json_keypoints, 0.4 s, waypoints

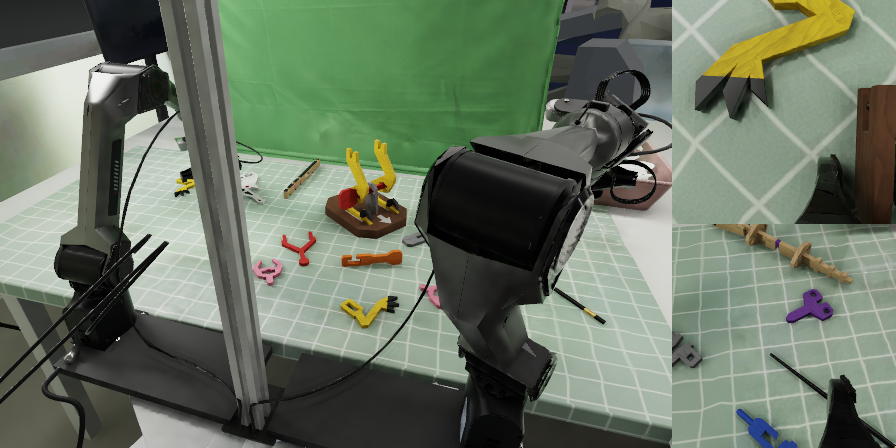R 278 -369 227, 75 -7 -66, -9 -100 1, 34. L 450 385 21, 32 36 -88, 74 -67 -1, 32. Camera -390 -207 531, 81 25 -54, 29 -96 0
{"right": {"points": [188.5, -360.2, 306.2, 280.7, -342.3, 227.0, 275.9, -395.6, 227.4]}, "left": {"points": [412.3, 341.4, 126.7, 469.4, 367.4, 21.1, 430.9, 402.4, 21.7]}}

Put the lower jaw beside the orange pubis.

{"right": {"points": [188.5, -360.1, 306.1, 280.7, -342.6, 226.7, 275.9, -395.2, 227.2]}, "left": {"points": [413.6, 341.6, 126.2, 472.4, 367.7, 21.7, 434.5, 402.6, 21.8]}}
